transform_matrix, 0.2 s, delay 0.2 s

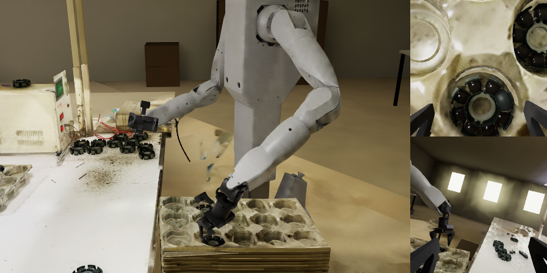R 540 -56 281, 6 91 41, 95 -18 27, 89. L 479 518 34, 20 -36 -91, -89 -46 -2, 89. Base. Head 0 63. Camera 1012 1686 858, -38 -86 -34, -92 40 0
right matrix: -0.315 0.947 0.060 0.540 -0.369 -0.181 0.912 -0.056 0.874 0.265 0.406 0.281; gripper: 0.089
left matrix: 0.410 -0.889 0.204 0.479 -0.815 -0.457 -0.357 0.518 0.411 -0.020 -0.912 0.034; gripper: 0.089
base: 0.000 0.000 0.000
head: 0.000 1.098

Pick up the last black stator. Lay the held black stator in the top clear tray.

right matrix: -0.315 0.947 0.058 0.540 -0.370 -0.179 0.912 -0.056 0.874 0.265 0.407 0.281; gripper: 0.090
left matrix: 0.408 -0.889 0.208 0.480 -0.816 -0.457 -0.353 0.521 0.409 -0.026 -0.912 0.088; gripper: 0.090
